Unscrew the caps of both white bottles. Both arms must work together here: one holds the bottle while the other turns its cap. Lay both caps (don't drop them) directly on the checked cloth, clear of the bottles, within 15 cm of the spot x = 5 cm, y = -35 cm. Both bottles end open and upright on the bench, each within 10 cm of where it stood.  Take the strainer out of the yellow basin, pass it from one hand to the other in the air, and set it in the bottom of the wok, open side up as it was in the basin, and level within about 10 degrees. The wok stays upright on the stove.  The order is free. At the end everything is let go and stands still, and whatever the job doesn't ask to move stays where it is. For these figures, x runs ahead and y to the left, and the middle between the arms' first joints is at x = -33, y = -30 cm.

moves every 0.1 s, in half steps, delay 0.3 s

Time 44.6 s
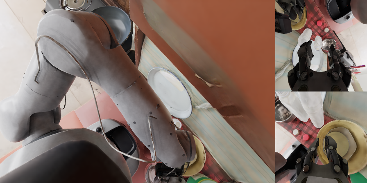C576 R550691227516564575596505474019e497654113 L522651242498600499400498501054e473556293

L503486503
L503486500
L503488500e491484489
L502488501e491484489
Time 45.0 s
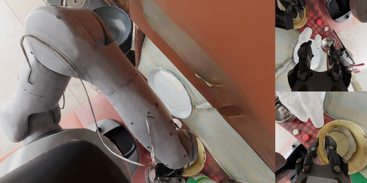C576 R550691227516564575596505474019e497654113 L522648242497600499400497501054e471553292

L502490504
L502496501
hold
hold
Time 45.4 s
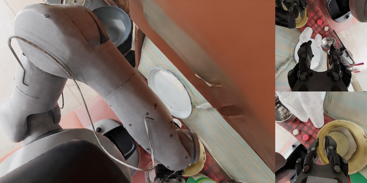C576 R550691227516564575596505474019e497654113 L522646242498600499400498501054e470551291

hold
R500522500 L517490504498500496500
R501546498 L532480506495498490500
R500554497 L538478502492496488491
R498548499 L538480499492498488491
R498530499 L538482496494498489491
